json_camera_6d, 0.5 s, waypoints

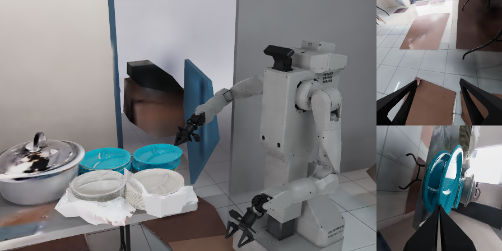R -69 107 2149, -58 69 -44, -33 -69 -64, 2. L 202 516 1724, -63 75 -23, -50 -16 85, 89. Base. Camera 922, 0 -94 -34
{"right": {"position": [-0.069, 0.107, 2.149], "rotation": [0.741, 0.227, -0.632, -0.334, -0.691, -0.641], "gripper": 0.002}, "left": {"position": [0.202, 0.516, 1.724], "rotation": [-0.602, -0.646, -0.468, -0.496, -0.157, 0.854], "gripper": 0.089}, "base": [0.000, 0.000, 0.000]}

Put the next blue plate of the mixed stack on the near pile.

{"right": {"position": [-0.064, 0.117, 2.154], "rotation": [0.741, 0.225, -0.633, -0.340, -0.687, -0.642], "gripper": 0.000}, "left": {"position": [0.202, 0.516, 1.724], "rotation": [-0.602, -0.646, -0.468, -0.496, -0.157, 0.854], "gripper": 0.089}, "base": [0.000, 0.000, 0.000]}
